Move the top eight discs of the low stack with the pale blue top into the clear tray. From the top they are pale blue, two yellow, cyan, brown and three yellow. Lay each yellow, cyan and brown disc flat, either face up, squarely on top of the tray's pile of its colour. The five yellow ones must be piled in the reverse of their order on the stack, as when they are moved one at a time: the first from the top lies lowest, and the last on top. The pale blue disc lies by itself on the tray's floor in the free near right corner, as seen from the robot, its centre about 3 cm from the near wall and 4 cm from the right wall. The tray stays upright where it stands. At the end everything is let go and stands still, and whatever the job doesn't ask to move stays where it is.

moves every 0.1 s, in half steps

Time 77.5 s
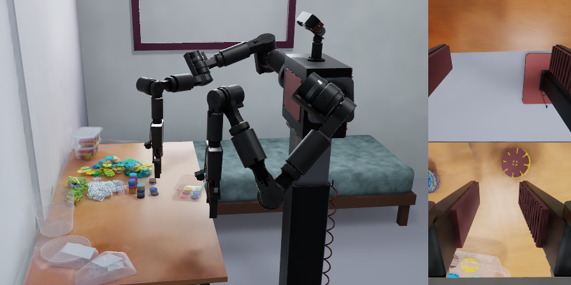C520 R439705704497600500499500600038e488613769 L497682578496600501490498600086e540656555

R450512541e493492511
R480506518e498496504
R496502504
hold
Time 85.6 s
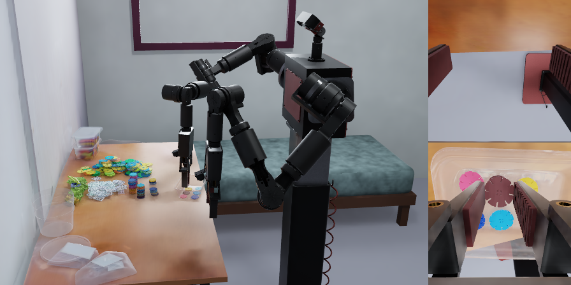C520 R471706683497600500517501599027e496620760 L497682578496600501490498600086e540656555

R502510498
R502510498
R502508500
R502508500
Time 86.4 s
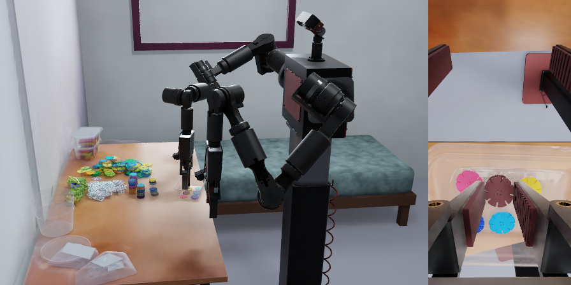C520 R472709683497600500517501599027e497622760 L497682578496600501490498600086e540656555

R500506500
R500506500
R500504498
R500504500
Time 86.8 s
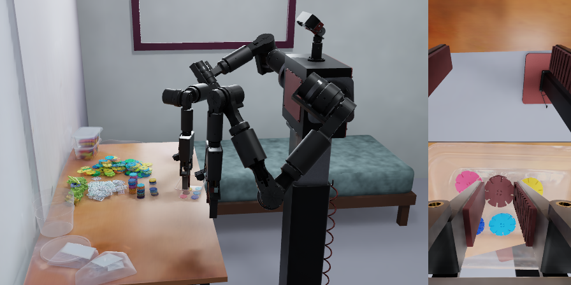C520 R471710683497600500517501599027e497622760 L497682578496600501490498600086e540656555

R500506500
R500506500
R500504500
R500504500
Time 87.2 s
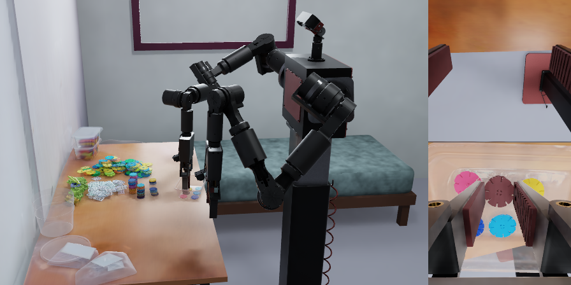C520 R471711683497600500517501599027e497622760 L497682578496600501490498600086e540656555

R502506500
hold
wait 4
R500504500
R500508500
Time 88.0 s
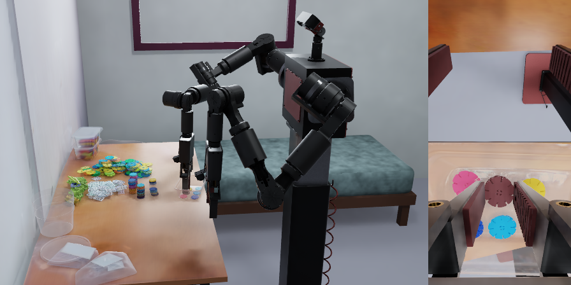C520 R472712683497600500517501599027e497623760 L497682578496600501490498600086e540656555

R500508500
R500506500
hold
hold
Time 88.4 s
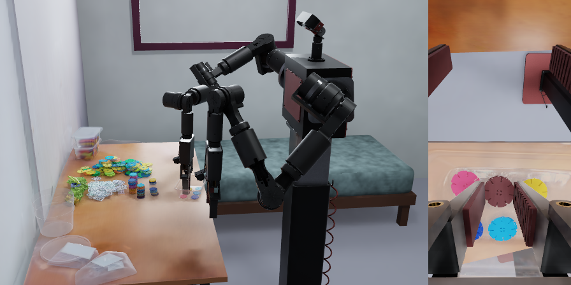C520 R472713683497600500517501599027e497623760 L497682578496600501490498600086e540656555

R500500500500500500514
R500498500500500500511
R500500500500500500508
hold
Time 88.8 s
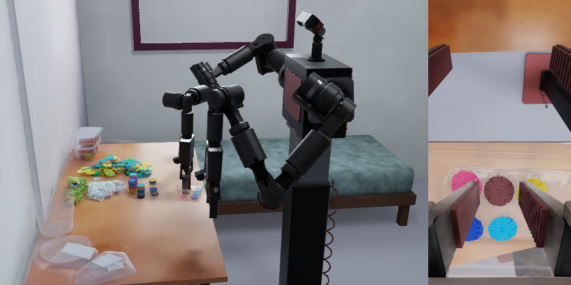C520 R472713683497600500517501599038e497623760 L497682578496600501490498600086e540656555

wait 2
R500490500
R500482500
R498476502
R498470502
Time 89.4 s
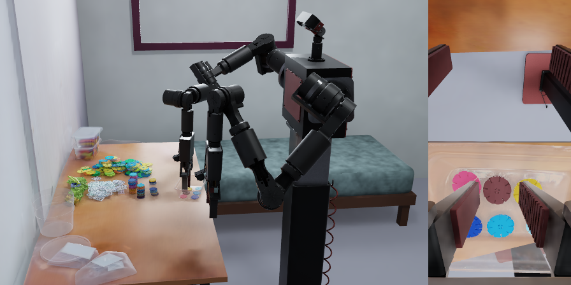C520 R471710683497600500516500599038e497622760 L497682578496600501490498600086e540656555

R498470500
R498470500
R498470500
R498474500
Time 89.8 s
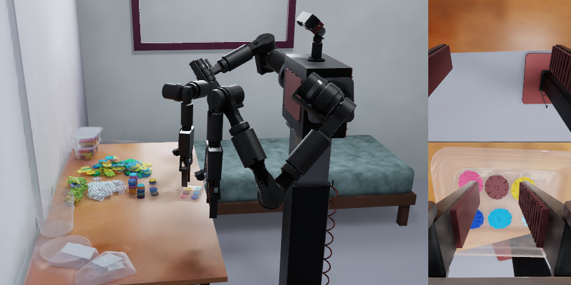C520 R471705684497600500516500599038e496620760 L497682578496600501490498600086e540656555

R496474502
R494472503
R492472503
R491472505
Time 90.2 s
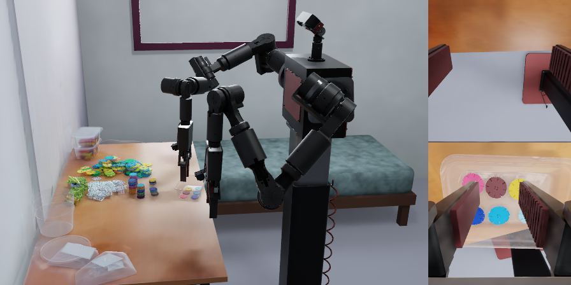C520 R470699684497600500517500599038e495617760 L497682578496600501490498600086e540656555

R494470503
R494472503
R496482502
R498494500
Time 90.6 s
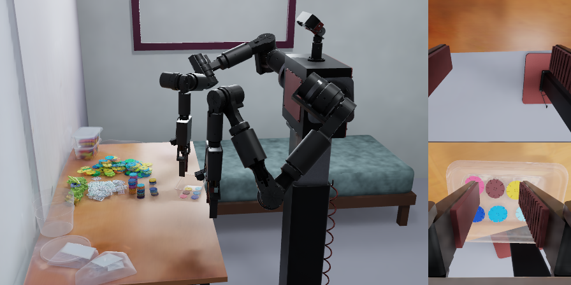C520 R469694685497600500517500599038e494615761 L497682578496600501490498600086e540656555

hold
hold
R489504505e500498500
R464512517500496498500e495496508
R432524533500490498500e488494515
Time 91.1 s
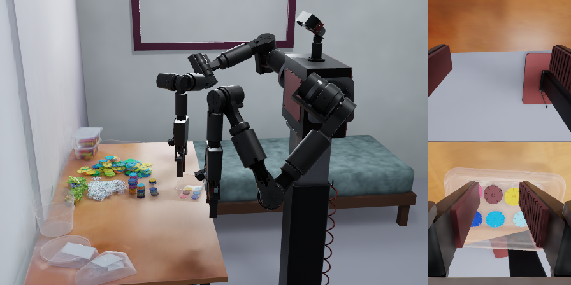C520 R465696687498600500512500599038e493614762 L497682578496600501490498600086e540656555

R407532549500490498500e484492522
R393538566500490500500e481492528
R394538574500490500500e481492530
R402534577500490500500e483492528
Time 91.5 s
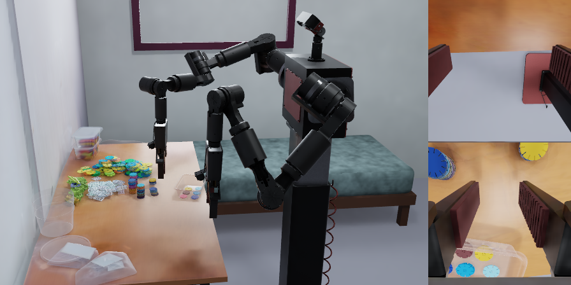C520 R443703700498600500501500600038e490613767 L497682578496600501490498600086e540656555

R425528565500494502500e488494523
R456516542500498502500e492498515
R480508520e498498504
R495502506
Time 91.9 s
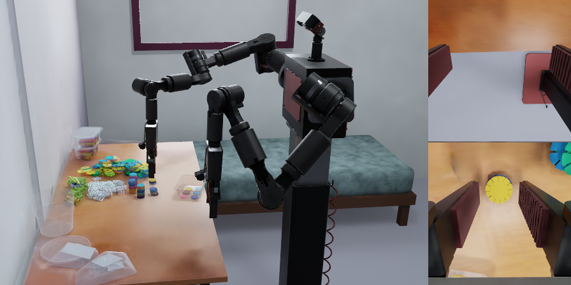C520 R435706707497600500500500600038e488612770 L497682578496600501490498600086e540656555

hold
hold
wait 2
R500504500
R500508500
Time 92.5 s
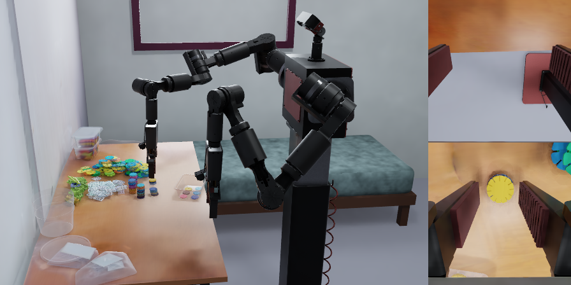C520 R435706707497600500500500600038e488612770 L497682578496600501490498600086e540656555

R500508500
R500508500
R500508500
R500506500
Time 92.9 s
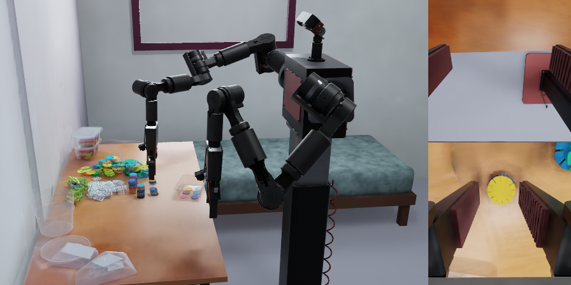C520 R435708707497600499500501600038e488613770 L497682578496600501490498600086e540656555

R500504500
R500504500
R500504500
R500506500
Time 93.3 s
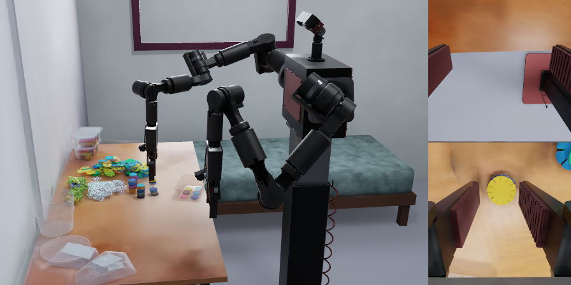C520 R435709707497600499500501600038e488613770 L497682578496600501490498600086e540656555

R500506500
R500506500
R500504500
R500504500
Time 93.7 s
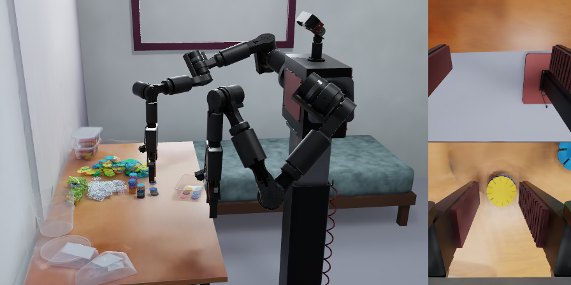C520 R435710707497600499500501600038e488614770 L497682578496600501490498600086e540656555

R500506500
R500506500
R502506500
hold
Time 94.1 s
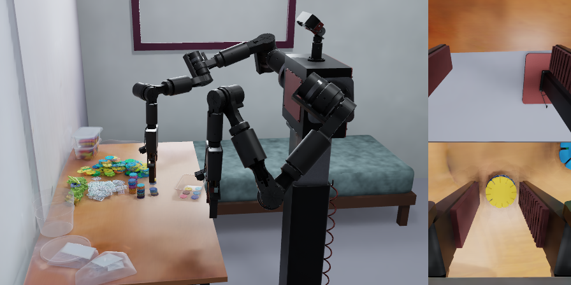C520 R435711707497600499500501600038e488614770 L497682578496600501490498600086e540656555

hold
hold
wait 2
R500492500
R500484500
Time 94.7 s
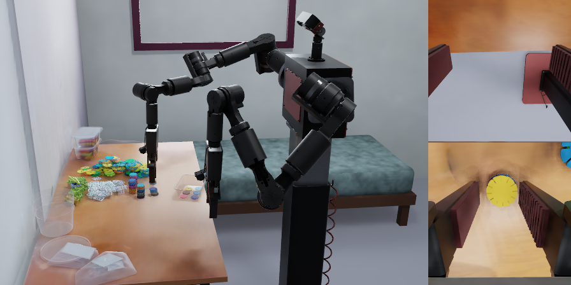C520 R435711707497600499500501600038e488614770 L497682578496600501490498600086e540656555

R500490500
R498498500
R500504500
R500504500
R500504500
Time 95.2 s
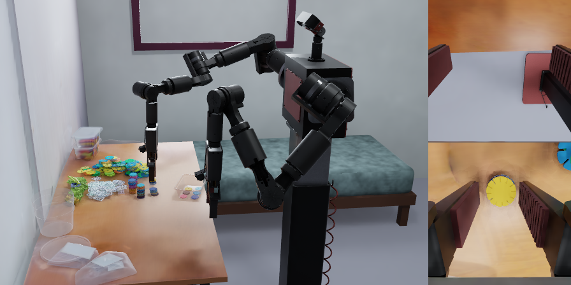C520 R435710707497600499500501600038e488614770 L497682578496600501490498600086e540656555

R500506500
R500504500
R502502500
hold
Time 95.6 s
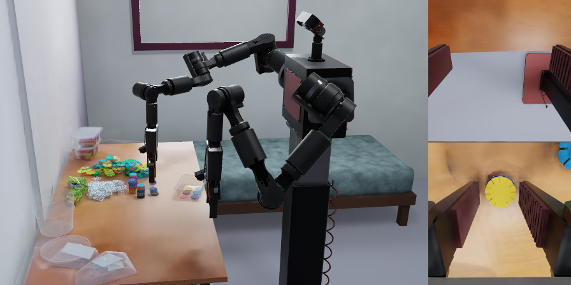C520 R435711707497600499500501600038e488614770 L497682578496600501490498600086e540656555

hold
hold
hold
hold
R500502500
hold
hold
hold
hold
hold
hold
R500502500
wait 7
R500500500500500500495
R500500500500500500495
R500500500500500500495
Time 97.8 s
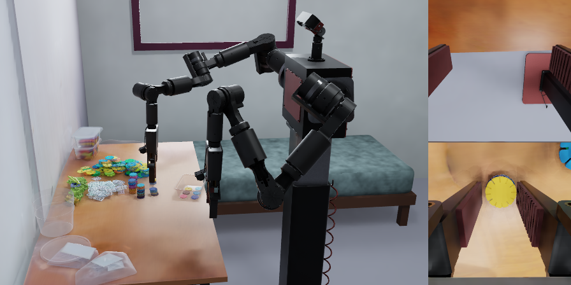C520 R435711707497600499500501600033e488614770 L497682578496600501490498600086e540656555

R500500500500500500495
R500500500500500500495
R500500500500500500495
R500500500500500500495
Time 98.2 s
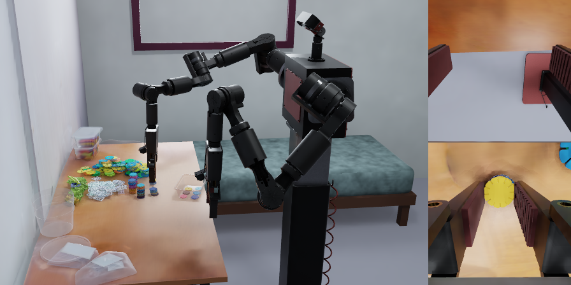C520 R435711707497600499500501600028e488614770 L497682578496600501490498600086e540656555

R500500500500500500495
R500500500500500500495
R500500500500500500509
hold
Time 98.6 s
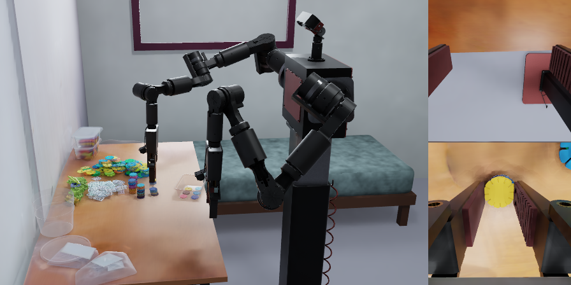C520 R435711707497600499500501600028e488614770 L497682578496600501490498600086e540656555

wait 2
R500492500
R500482500
R502476500
R500472500
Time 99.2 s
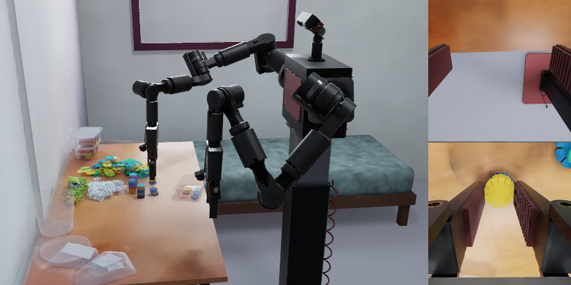C520 R435708707497600500500500600028e488613770 L497682578496600501490498600086e540656555

R500470498
R500480500
R504482498
R506476497
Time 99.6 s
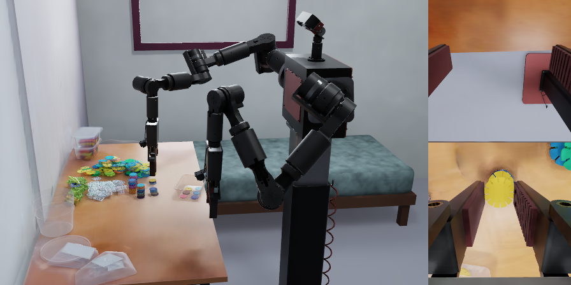C520 R436703707497600500500500600028e487612771 L497682578496600501490498600086e540656555

R506472497
R504480498
R502492500
hold
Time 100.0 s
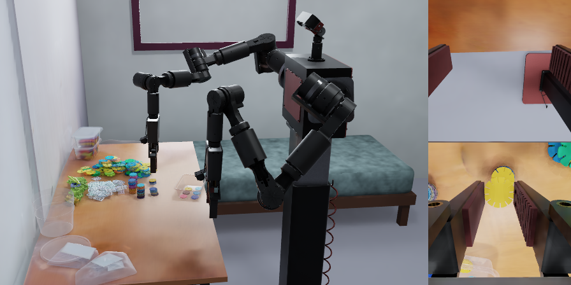C520 R437700706497600499499501600028e487611772 L497682578496600501490498600086e540656555

hold
hold
R509500495e503500494
R532500479502504498500e505508492
R564502462502508498500e509520489
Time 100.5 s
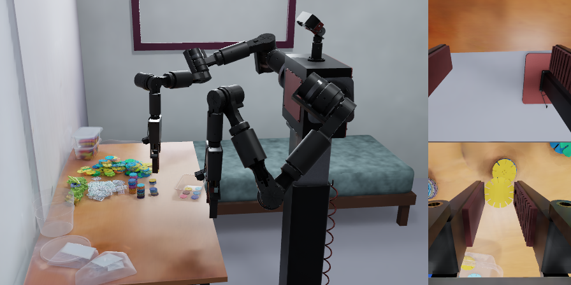C520 R441700704497600501503499600028e487612771 L497682578496600501490498600086e540656555

R592502449500512500500e511530493
R606502448500510500500e513536493
R611500455500510500500e515536491
R604498462500510500500e515534491
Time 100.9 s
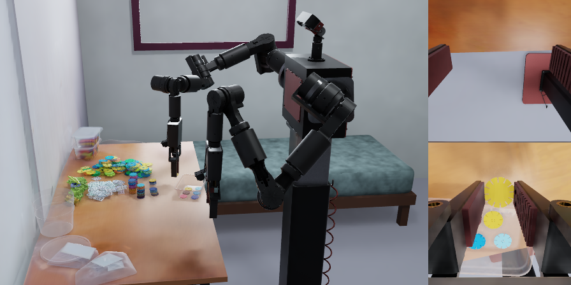C520 R460700695498600500513500599028e490618769 L497682578496600501490498600086e540656555

R581496474500506500500e513526493
R552498483498504500500e508516497
R521500492e502508500
R504500500
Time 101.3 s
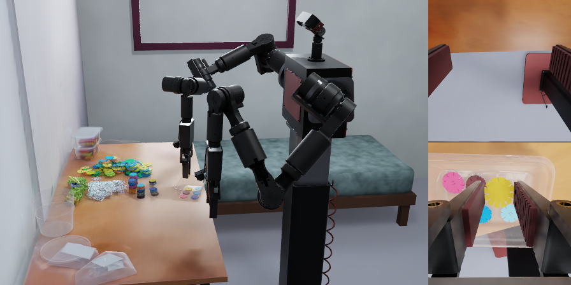C520 R472699691498600500517501599028e492621768 L497682578496600501490498600086e540656555

hold
hold
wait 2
R504512498
R508524497
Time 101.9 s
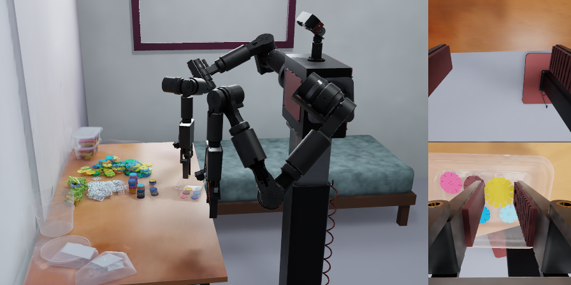C520 R472701691498600500517500599028e492622768 L497682578496600501490498600086e540656555

R508528497
R506518499
R504520500
R502526498
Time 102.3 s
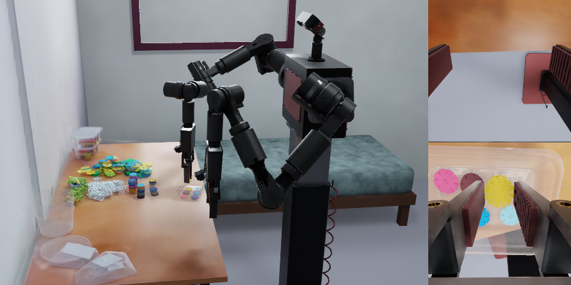C520 R473705691498600500517501599028e492624768 L497682578496600501490498600086e540656555

R502528498
R502518500
R502516500
R500518500
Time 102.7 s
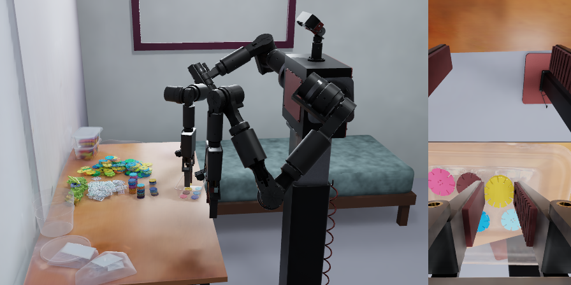C520 R473709691498600500517501599028e493626768 L497682578496600501490498600086e540656555

R500516500
R500514500
R500510500
R500508500
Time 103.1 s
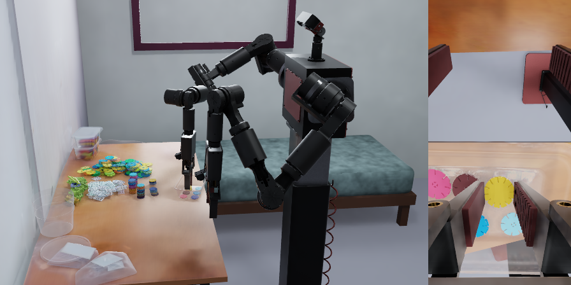C520 R473712691498600500517501599028e494627769 L497682578496600501490498600086e540656555

R500506500
R500504500
hold
hold
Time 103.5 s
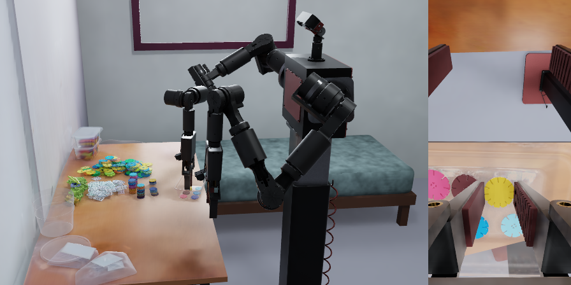C520 R473713691498600500517501599028e494628769 L497682578496600501490498600086e540656555

R500500500500500502514
R500500500500500502510
R500500500500500500507
hold
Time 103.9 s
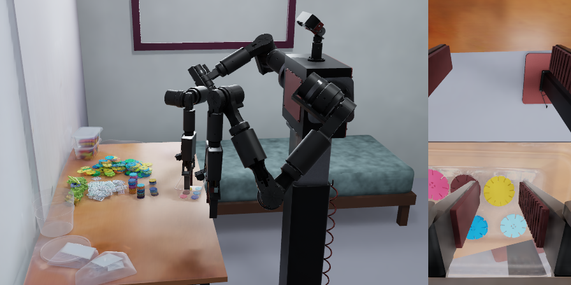C520 R473713691497600500517500599038e494627769 L497682578496600501490498600086e540656555

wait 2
R500492500
R500482500
R500476500
R498472500
R498470500
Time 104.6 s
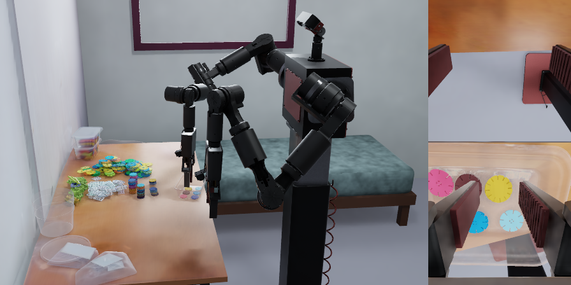C520 R473708691497600500517500599038e493626768 L497682578496600501490498600086e540656555

R498470500
R498470500
R498474500
R496474502
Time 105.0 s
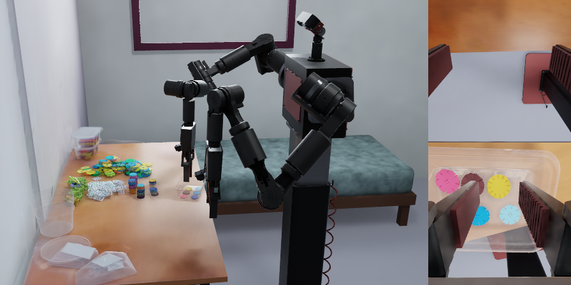C520 R473702691497600500517500599038e492623768 L497682578496600501490498600086e540656555

R494472503
R492472503
R492472501
R492472503
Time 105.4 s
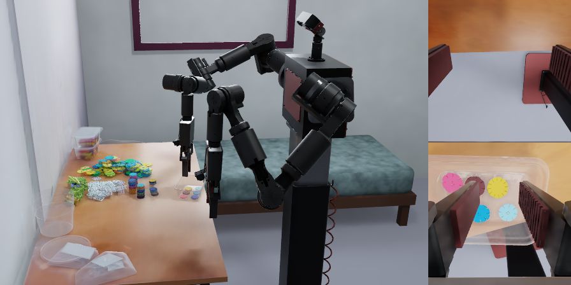C520 R471697692497600500517500598038e491620768 L497682578496600501490498600086e540656555

R492472503
R496484502
R498494500
hold
